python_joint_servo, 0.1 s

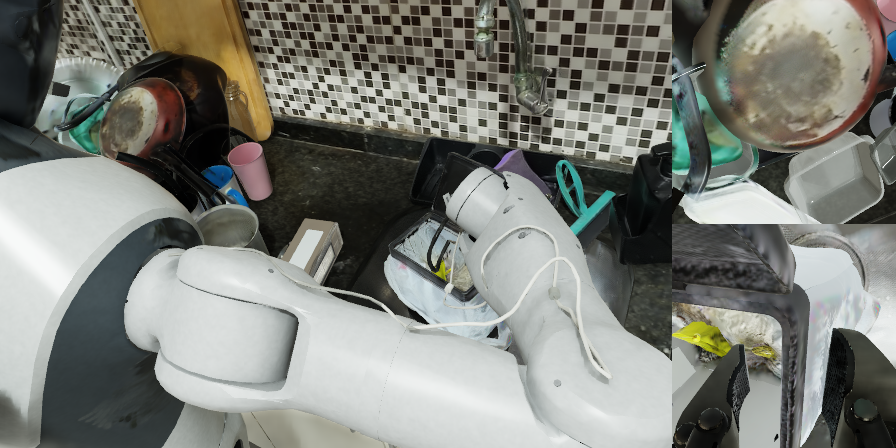R joints -40 -5 30 -116 24 41 38, 384 -344 25, 35 16 -92, -31 -91 -27, 40. L joints 111 -29 -160 -118 -7 -16 -81, 357 434 342, 74 -31 -60, -39 -92 -1, 121. Camera -171 -520 731, 57 46 -68, 45 -87 -21
right.servo_j([-0.699, -0.087, 0.532, -2.016, 0.420, 0.719, 0.655])
right.gripper.move(0.040)
left.servo_j([1.943, -0.506, -2.798, -2.063, -0.127, -0.283, -1.408])
left.gripper.move(0.121)

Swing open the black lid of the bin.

right.servo_j([-0.650, -0.033, 0.576, -2.047, 0.421, 0.716, 0.748])
left.servo_j([1.943, -0.450, -2.755, -2.102, -0.149, -0.151, -1.357])
